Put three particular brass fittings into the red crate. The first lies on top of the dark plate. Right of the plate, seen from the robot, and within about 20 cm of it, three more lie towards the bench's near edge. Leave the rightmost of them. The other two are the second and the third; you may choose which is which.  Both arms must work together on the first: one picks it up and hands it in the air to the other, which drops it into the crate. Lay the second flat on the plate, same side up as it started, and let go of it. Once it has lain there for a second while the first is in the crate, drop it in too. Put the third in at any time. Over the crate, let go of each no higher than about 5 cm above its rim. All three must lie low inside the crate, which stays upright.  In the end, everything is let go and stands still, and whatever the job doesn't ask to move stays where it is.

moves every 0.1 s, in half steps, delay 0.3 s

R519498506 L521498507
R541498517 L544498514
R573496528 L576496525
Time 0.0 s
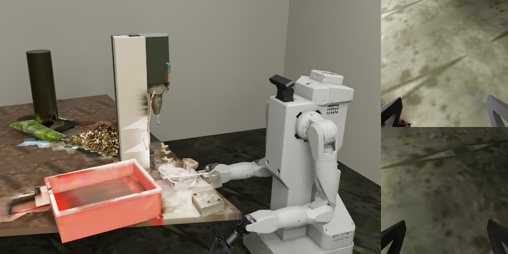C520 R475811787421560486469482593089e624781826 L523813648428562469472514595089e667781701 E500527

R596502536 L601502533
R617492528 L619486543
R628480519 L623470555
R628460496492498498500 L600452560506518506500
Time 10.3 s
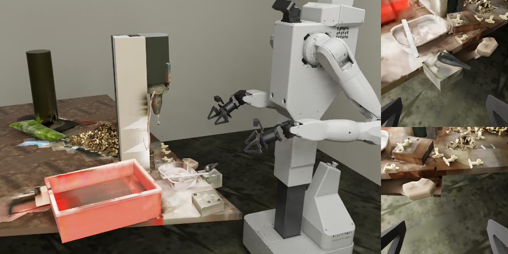C520 R526683776421554470464499593089e669673829 L559680678413547518520500598089e712667688 E494556

B518509500
B518509500
B518510500
B518510500
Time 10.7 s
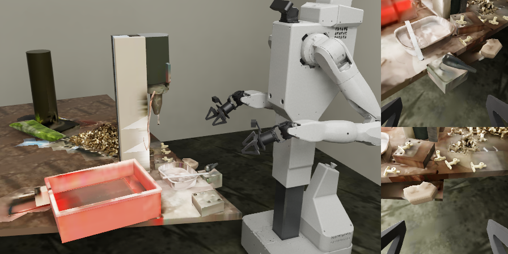C520 R523683772421554470464499593089e666673826 L555680674413547518520500598089e709667685 E494556

B518510500
B518510500
B518509500
B518509500
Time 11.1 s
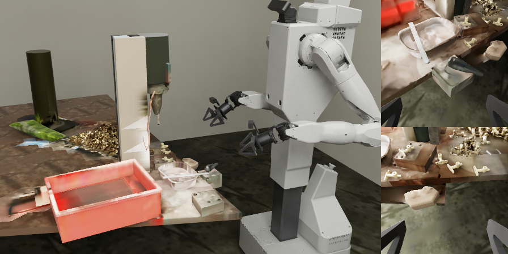C520 R519683769421554470464499593089e662673823 L552680671413547518520500598089e705667681 E494556

B518509500
B518510500
B518510500
B518510500
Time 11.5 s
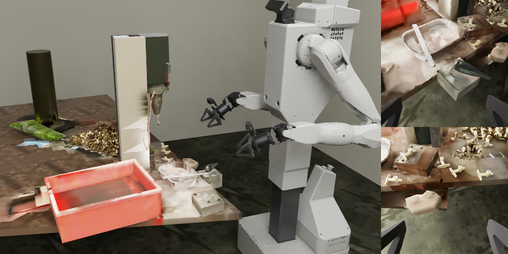C520 R515683765421554470464499593089e659673819 L548680667413547518520500598089e702667678 E494556

B518510500
B518510500
B518509500
B518509500
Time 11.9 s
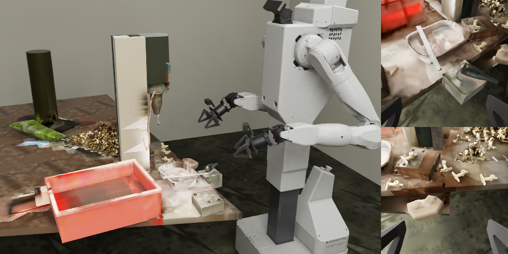C520 R512683762421554470464499593089e655673816 L545680664413547518520500598089e698667674 E494556

B518509500
B518510500
B518510500
B518510500
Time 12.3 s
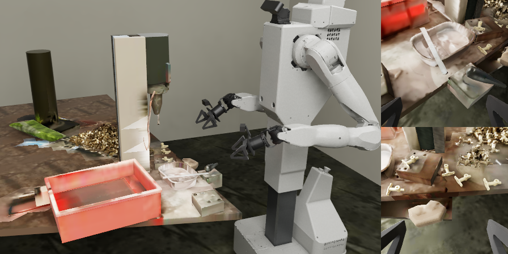C520 R508683758421554470464499593089e651673812 L541680660413547518520500598089e695667671 E494556

B518510500
B518509500
B518509500
B517509500
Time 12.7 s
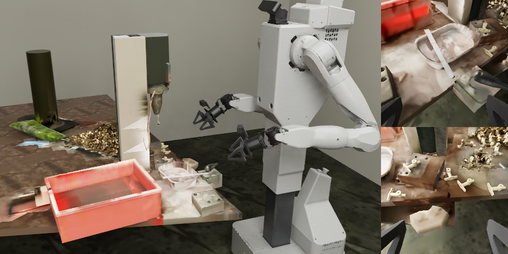C520 R505683755421554470464499593089e648673809 L537680657413547518520500598089e691667667 E494556

B513507500
B509505500
B505503500
hold
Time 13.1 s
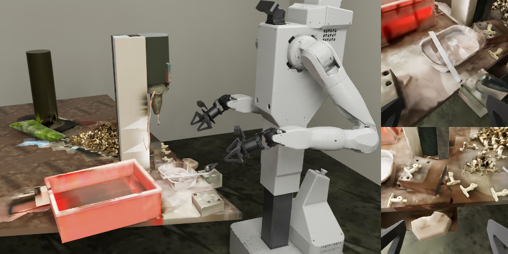C520 R501683751421554470464499593089e645673806 L534680654413547518520500598089e688667664 E494556

hold
hold
hold
R488506489498490500482
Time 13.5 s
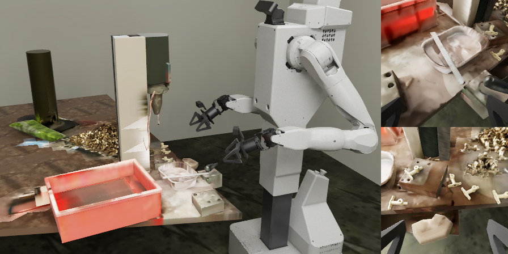C520 R501683751421554470464499593089e643673805 L533680653413547518520500598089e687667663 E494556

R476516478498482500482
R455528463500472502491
R439532454501468504500
R425542441499458504500
R416546434499452504500
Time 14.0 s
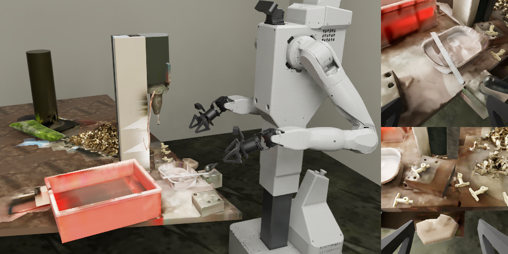C520 R497687747425554461454501589069e635675810 L533680653413547518520500598089e687667663 E494556

R413548438501454504500
R413546440503454505500e338496540
R422540446502458502500e355492527
R426534453502462502500e368488514
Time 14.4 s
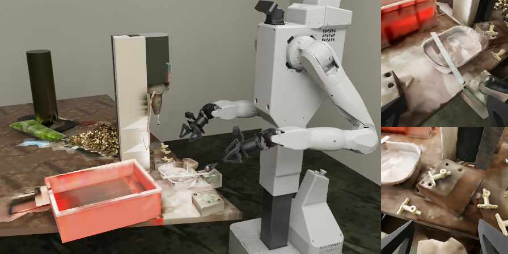C520 R485696734440553440430501572070e613677818 L533680653413547518520500598089e687667663 E494556

R435526467501472504500e394488505
R448516476501480504500
R467508484500486502500
R480504487500490500500
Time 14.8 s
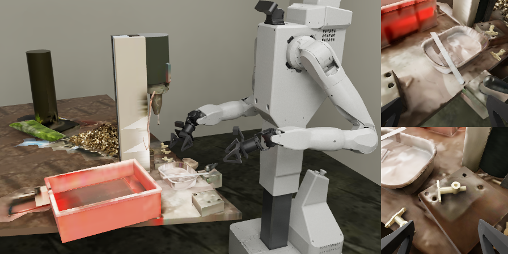C520 R474704724455553428415500553070e592677822 L533680653413547518520500598089e687667663 E494556

R489500494
R496500499
hold
hold
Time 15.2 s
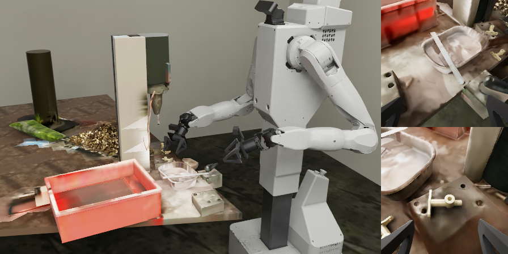C520 R470706721461553425411500546070e583676821 L533680653413547518520500598089e687667663 E494556

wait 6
R495502487
R490508473500502500500
R483512464
R482514459
R483514464
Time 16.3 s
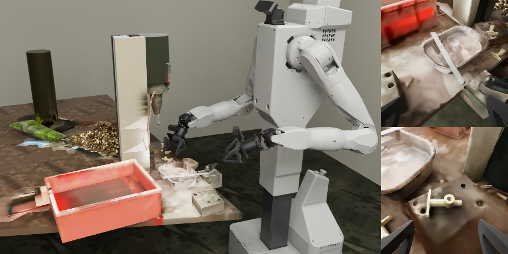C520 R469707720461553425411500546070e582676820 L533680653413547518520500598089e687667663 E494556

R482512471
R486506481
R489504483
R494502490
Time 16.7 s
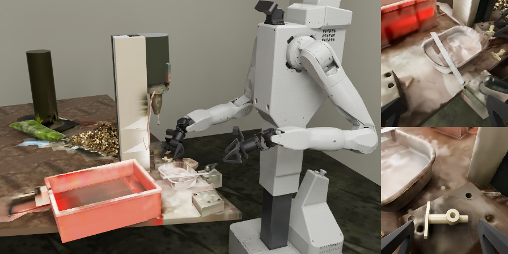C520 R467711713461553425411500546070e579677815 L533680653413547518520500598089e687667663 E494556

R497500495
hold
hold
R500500498502502500460
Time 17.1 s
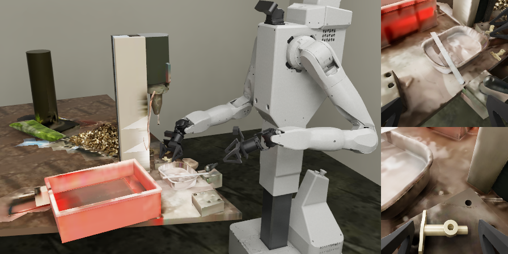C520 R465711711461552424411500546070e578677813 L533680653413547518520500598089e687667663 E494556

R500500500502502500460
R502500498500502500460
R502500500500500500460
R500498500500500500460
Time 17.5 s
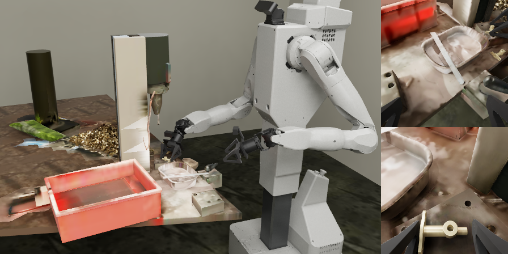C520 R465711711460552425412500547048e578677812 L533680653413547518520500598089e687667663 E494556

R500498502500500500460
hold
hold
hold
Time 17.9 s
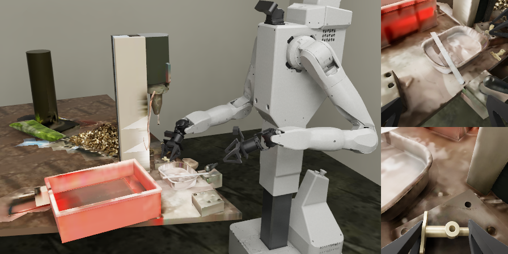C520 R465711711460552425412499547048e578677812 L533680653413547518520500598089e686667663 E494556

hold
R510480508 L484500515509506498460
R518464518 L468504532516512493460
R537470508489492506490 L441508555525520487470
R546484498479482510490 L422502565530524486491
R554496485472474514490 L405504579536528484500
R555500484471470518490 L394506591543532481500e351534463
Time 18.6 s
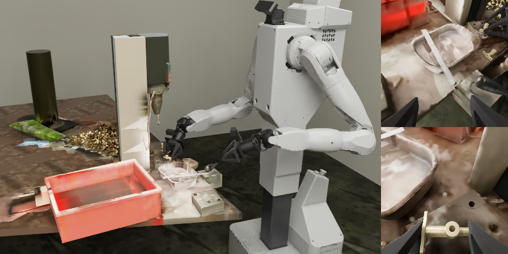C520 R468706711460549423411499545048e580677814 L530683659418549529527488596044e680669661 E494556

R539488490479472532490 L385510603548536476500e332528463
R520476502488478543490 L374512615553540473500e313522467
R508466510492482547490 L364512623557542472500e295514471
R506460511492482547490 L354510633562546469500e276506477
